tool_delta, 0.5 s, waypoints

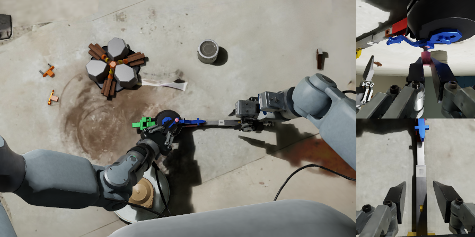R 154 1154 233, -53 85 -2, -4 0 100, 35. L -7 1131 227, 50 58 65, -80 1 61, 11. Camera 1204, 0 98 20, 100 0 0

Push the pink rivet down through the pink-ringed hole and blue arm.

R500500500500500500499 L502500501500500500489
